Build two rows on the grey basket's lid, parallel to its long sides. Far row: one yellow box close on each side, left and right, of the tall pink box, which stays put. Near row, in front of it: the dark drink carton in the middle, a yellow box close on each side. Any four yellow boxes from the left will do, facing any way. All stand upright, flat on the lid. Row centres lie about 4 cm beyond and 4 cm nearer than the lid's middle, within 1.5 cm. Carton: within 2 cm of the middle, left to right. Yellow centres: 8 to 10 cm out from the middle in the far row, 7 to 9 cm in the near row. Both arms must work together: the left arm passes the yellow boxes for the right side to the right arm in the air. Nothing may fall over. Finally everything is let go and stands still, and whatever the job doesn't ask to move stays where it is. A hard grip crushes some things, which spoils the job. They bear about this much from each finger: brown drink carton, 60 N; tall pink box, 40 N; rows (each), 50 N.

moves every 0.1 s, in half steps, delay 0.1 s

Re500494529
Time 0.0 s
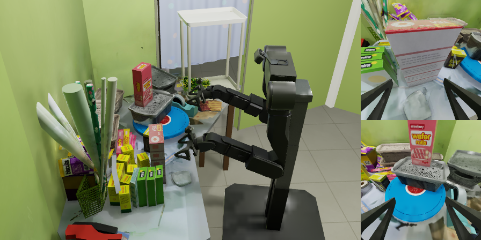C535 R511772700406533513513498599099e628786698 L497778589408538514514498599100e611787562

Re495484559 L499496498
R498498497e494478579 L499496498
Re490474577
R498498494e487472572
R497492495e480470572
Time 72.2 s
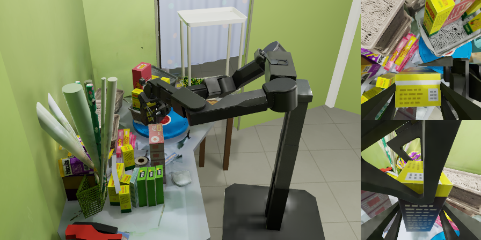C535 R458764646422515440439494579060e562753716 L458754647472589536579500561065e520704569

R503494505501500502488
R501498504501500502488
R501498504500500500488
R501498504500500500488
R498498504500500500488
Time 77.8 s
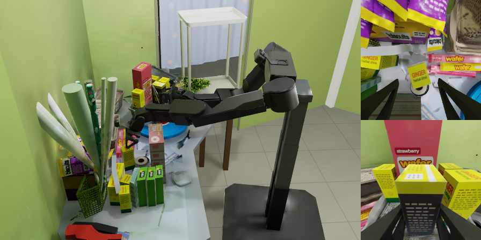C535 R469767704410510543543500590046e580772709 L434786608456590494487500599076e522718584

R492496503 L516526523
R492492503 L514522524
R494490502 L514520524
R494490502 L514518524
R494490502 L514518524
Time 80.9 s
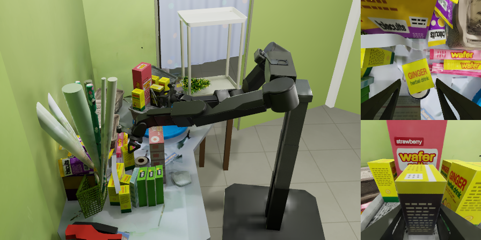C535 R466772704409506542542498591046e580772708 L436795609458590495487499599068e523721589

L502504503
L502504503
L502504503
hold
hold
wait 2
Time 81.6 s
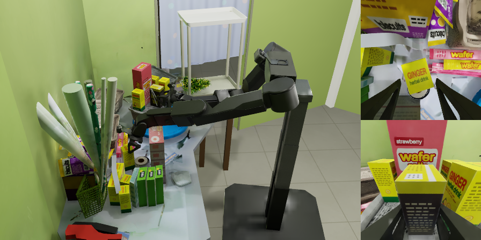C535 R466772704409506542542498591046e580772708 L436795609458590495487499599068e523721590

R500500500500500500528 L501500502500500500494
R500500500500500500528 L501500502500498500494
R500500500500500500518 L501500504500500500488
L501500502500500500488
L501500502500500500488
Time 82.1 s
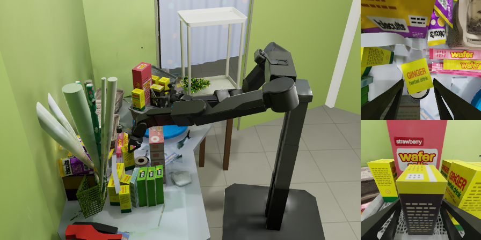C535 R466772704409506542542498591072e580772708 L436795610458590495487499599055e523721590

L499500498500500500488
L499500498500500500494
L501500497500500500494
R514500493 L501500497500500500494
R529498485 L499502498500500500504
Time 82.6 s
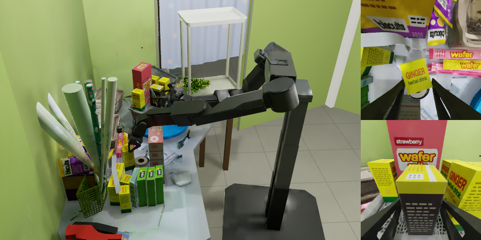C535 R466772704409506542542498591072e580772708 L436795610458590495487499599052e523721590

R538500478 L496474498
R541500474 L494448492
R536496478 L483418500501504504500
R532494483 L475404495499504506500
R530492487 L469388497497504509500
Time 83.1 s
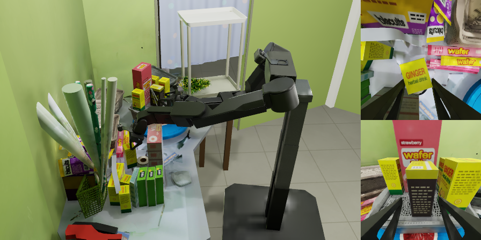C535 R474772700410507542542500591072e585775707 L439791611462593496485498599052e522721585

R520496491 L467404498496504512500
R522492480503492501500 L472406498498508511500
R527484472502488499500 L482410488497508507500
R532478466503486501500 L479392483497508509500
R522482475504490502500 L475404485496506512500
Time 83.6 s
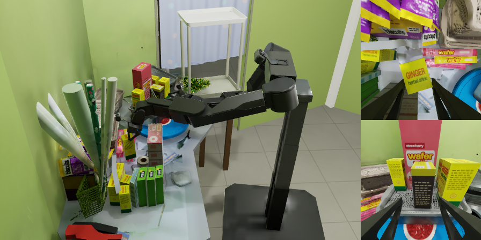C535 R479770696408508539539499592072e589776709 L437777612462593497489498599052e521715579

R506490467503482501500 L487410495498522511500
R495494457502472496500 L506418498497536507500
R491496455501468497500 L510416486496540508500
R488490457502470499500 L507416485497538509500e507478425
R488492457503470498500 L512426499500540510500e508484438
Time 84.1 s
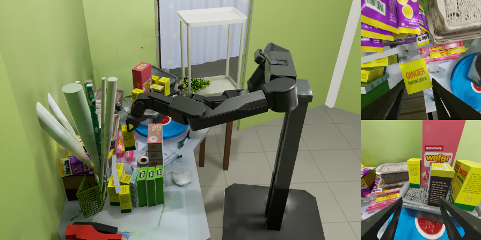C535 R479769686402510519519499598072e590775713 L439763611462592506512499599052e521710566

R484484455502468499500 L518438512505540507500
R482482459503470501500 L523450509501538504500
R483484461503470501500 L520450508502536506500
R482490459503470498500 L519448516502538506500
R481494465503472498500 L518448522500538507500
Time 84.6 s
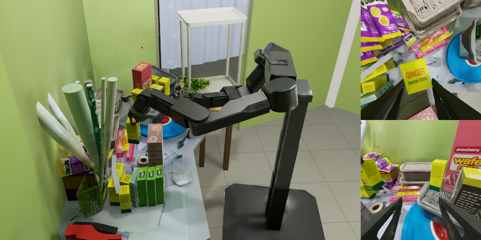C535 R476766672401511487487500599072e587770719 L447756617467592522550497586052e523708556

R479498466505470497500 L517450532500536507500
R480504468505472497500 L518456536500536507500
R478506472504474495500 L519464545500538507500
R478506469504472495500 L521470556499538506500
R479506473505474497500 L521472558499536506500
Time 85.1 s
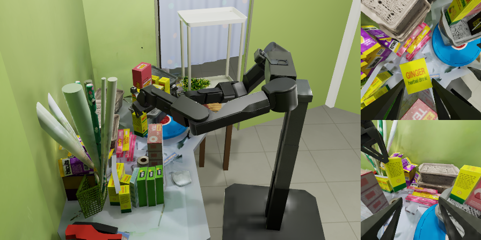C535 R472764661408513462462501592072e581765722 L453753626474591532574497567052e523707556

R480508485507480495500 L515474557501530504500
R483512490504484495500 L508474540501522504500
R487510499503494498500 L497476517498510504500
R488510501505496497500 L496476515499510506500
R492508491503490498500 L498474518499512506500
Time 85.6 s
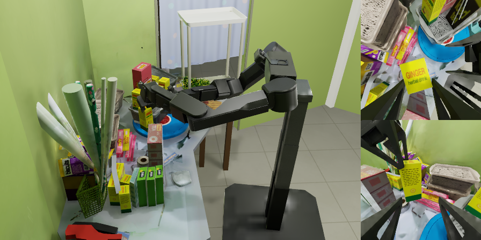C535 R470764655416514448447500585072e575760723 L459753636482591537587497550052e521706561

R490504492503490498500 L501474523499512506500
R489506498503494498500 L500474522499510506500
R492508496502496496500 L497474517499508506500
R494508495502496496500 L496476515499508506500
R493504493502494499500 L499476516501510504500
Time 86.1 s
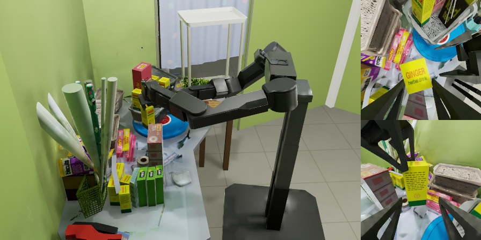C535 R469764653420516443442500581072e572758723 L461753640485591539591497542052e521705564

R492502491502494499500 L499474516501508504500
R492504496 L492474510499504506500e497470509
R495504496 L492474506499502506500e497470507
R498506494 L490474500497502507500
R497506495 L491476501
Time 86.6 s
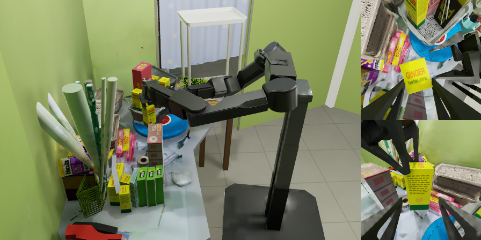C535 R468764652421516441440500580072e571757723 L462752642487591540593497538052e520704566

R498502497 L491478501
L491476501
L494480502
L497488502
hold
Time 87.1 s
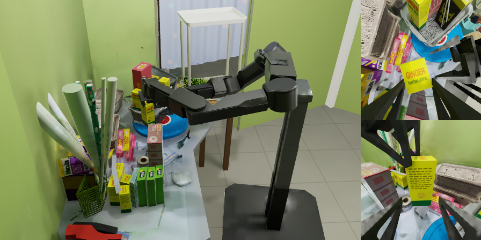C535 R468764652422517440439500580072e570757723 L460749642485591540593499538052e520702566

hold
hold
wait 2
R500500500500500500523
R500500500500500500523
R500500500500500500513
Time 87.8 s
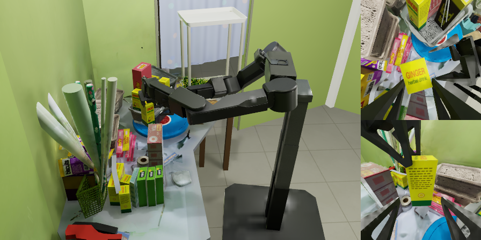C535 R468764652422517440439500580087e570756723 L460749642485591540593499537052e520702566

hold
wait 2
R488498494502498499500
R478494486503496498500
R480494489
R483496490
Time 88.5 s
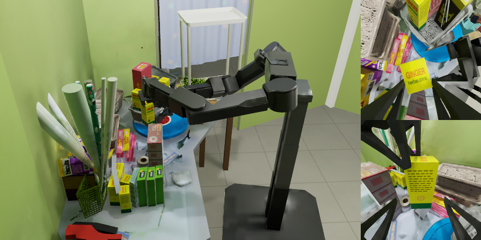C535 R465764650423518439438499579094e568755722 L460749642485591540593499537052e520702566

R486506490
R484504487501500497500
R490498490
R491498494
R491504494
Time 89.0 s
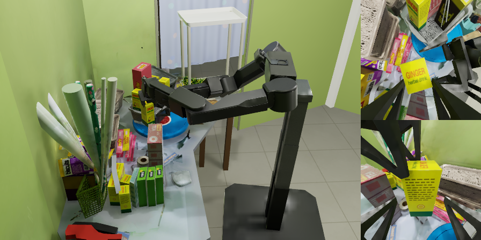C535 R462763648423519439438500579094e564754719 L460749642485591540593499537052e520702566

R488504489
R488500486
R490500490
R497502495
hold
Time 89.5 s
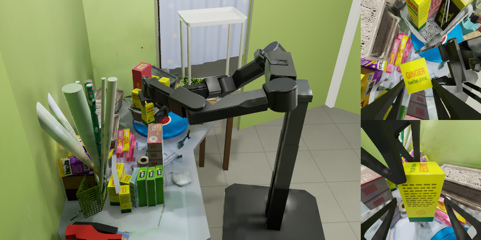C535 R460763646423519439438501579094e562753717 L460749642485591540593499537052e520702566

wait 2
R502502499502498499494
R502502499502498499494
R498502501501500502488
R499498503500500500488
R499500503502500499488
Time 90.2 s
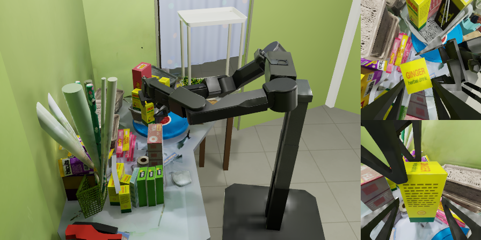C535 R460764646423519439438501578081e562753717 L460749642485591540593499537052e520702566

R498498501500500500488
R498496501498500501488
R500498500500500500488
R501500502500500500488
R501500502500500500489
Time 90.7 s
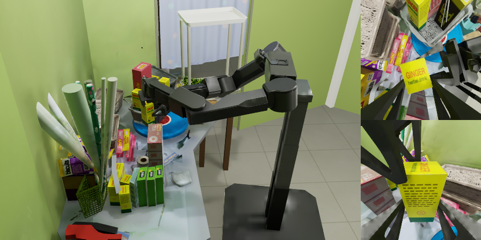C535 R460764646423520439438500578057e562753717 L460749642485591540593499537051e520702566

R500500500500500500492
R500500500500500500494
R500500500500500500494
R500500500500500500504
hold
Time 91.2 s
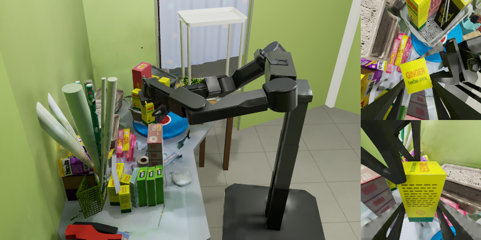C535 R459764646423520439438500578056e562753717 L460749642485591540593499537051e520702566

hold
hold
L500500500500500500514
L502500499500500500512
L500500500500500500508
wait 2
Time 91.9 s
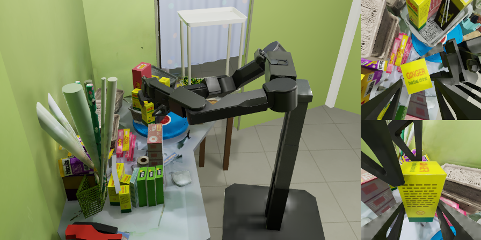C535 R460764646424520439437500578056e562753717 L460749642485591540593499537062e520701566

hold
R505502507500504500500 L502472499
R509504513498510501500 L502442499
R513502508499508503500 L497438499
R521498512499516503500 L498434487
R518490529499528503500 L506442467
R520484515497516502500 L502460467
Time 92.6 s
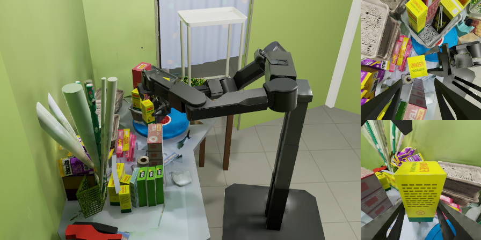C535 R460766650416521450449500586056e565756717 L461738642487591539593498536062e520696565

R521484510498516504500 L496472442
R516484523498526504500 L504486429e515480437
R520482511495518503500 L505492433e515478441
R522488504497516502500 L502494421494496502500
R518482509498524504500 L510494427
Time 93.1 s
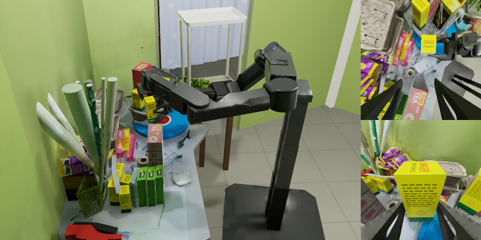C535 R463765657408521468467499594056e571762716 L462732631486590541593498538062e523692555

R518482505496518505500 L510496437
R519484504495520503500 L503500459
R520484518497530502500 L503500486
R523484516495530503500 L504500495e502478496
R525484515495530503500 L502500496e503474498
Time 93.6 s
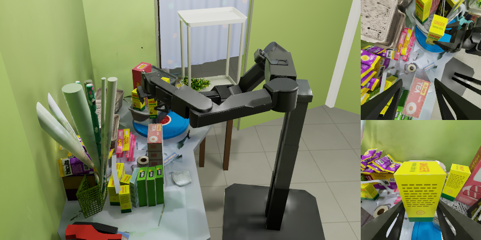C535 R466763664402520493492498600056e573766711 L463732623486590541592497538062e525691548

R522486519495532503500 L497502485495500503500
R521486520495532503500 L498502487
R521488520497532502500 L499506488
R519490524497532502500 L500502493
R506496530497532502500 Le501482502
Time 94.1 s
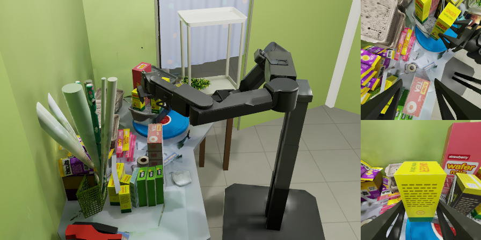C535 R470760672404517524524499597056e574770703 L463731622485591540593498538062e525688548

R494504538497534499500 Le502480503
R474514540498522497500 L498500494
R461506532500508500500 L497492499
R463498531 L497496499
R472502522500504500500
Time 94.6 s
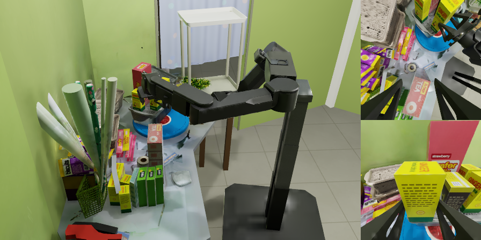C535 R467761680410517541542501591056e571769697 L463732621485591539593499537062e525687548

R484502511
R487504506
R486506505 Le501486504
R486506507 Le501484504
R486504507
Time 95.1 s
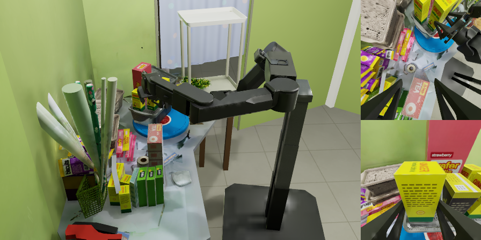C535 R463763683411517542543500590056e569768697 L464732622486590540593498537062e525685548

R488506504
R491508501
R496510501
R497504499
hold
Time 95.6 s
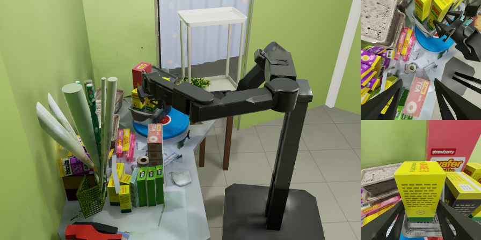C535 R462765685411517542543500590056e569768696 L463732622485591540593499537062e526684548

hold
hold
hold
hold
hold
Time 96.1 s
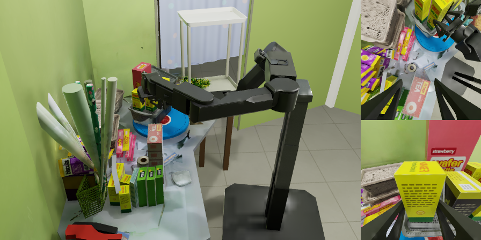C535 R462765684411517542543500590056e569768696 L464732621485591540593499537062e526684548

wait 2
R497508502
R493516505499498498500
R495520506
R497516509501498497500
R498518508
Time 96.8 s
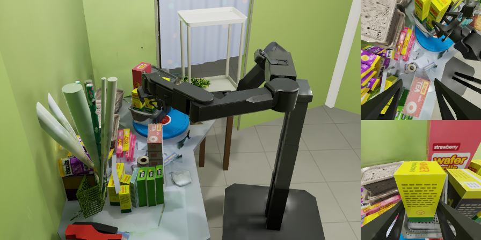C535 R460768684410518541541501591056e569768696 L464732622485591540593499537062e526684548

R501518509
R501522509
R503520508
R503514505
R502508503
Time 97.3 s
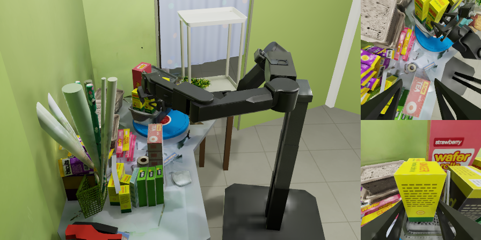C535 R459769685410518540541501591056e569768696 L464732622485591540593499537062e526684548

R502506503
R504508502
R504504502
R504504502
R502504503
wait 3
R500500500500500500525
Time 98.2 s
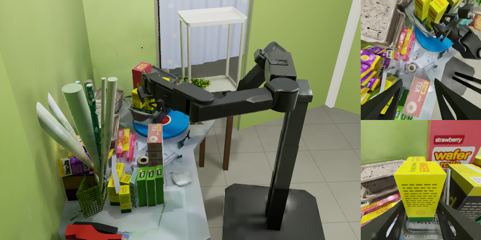C535 R460770685410518540541501591056e569768696 L464732621485591540593499537062e526684548

R500500500500500500525
R500500500500500500517
hold
hold
hold
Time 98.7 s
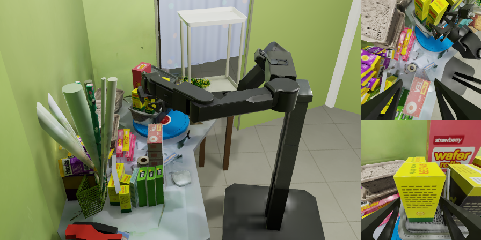C535 R460770685410518540541501591079e570769696 L464732621485591540593499537062e526684548

hold
R517498493
R535498483
R555490474
R565482467
R548476474
R547468494497496499500
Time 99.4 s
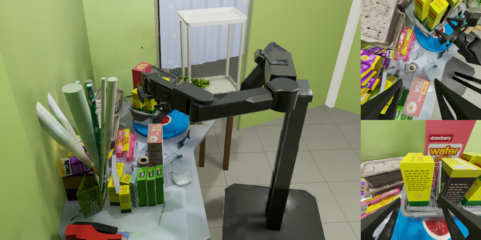C535 R470771682411520541542501591079e575772697 L464732621485591540593499537062e526684548

R555460513496500491500
R556452522497500495500
R535464508
R551458511495498493500
R576452525493500483500
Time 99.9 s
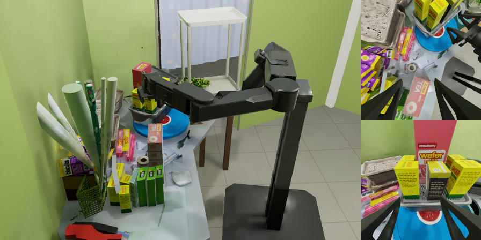C535 R481764685414530541543500590079e579772704 L464732621485591540593499537062e526684548

R550448524
R516468506499496506500
R503494491
R503502493
R501500494
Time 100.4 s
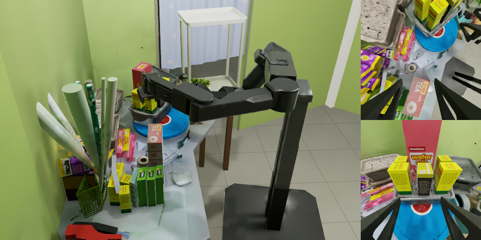C535 R489758689415534541543500590079e581771711 L464732622485591540593499537062e526684548

R503500493
R503500493
R502500496
hold
hold
hold
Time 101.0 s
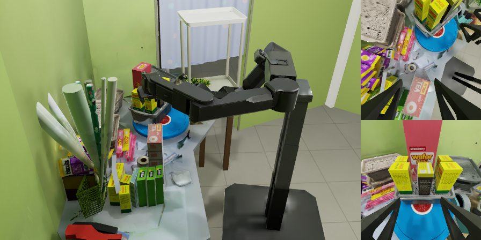C535 R489758689415534540543500590079e581771711 L464732622485591540593499537062e526684548

hold
hold
hold
hold
hold
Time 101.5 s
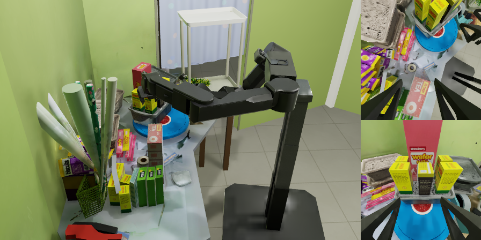C535 R489758689415534540543500590079e581771711 L464732622485591540593499537062e526684548

hold
hold
hold
hold
hold
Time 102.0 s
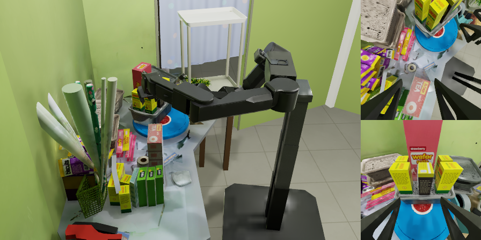C535 R489758689415534540543500590079e581771711 L464732621485591540593499537062e526684548

done
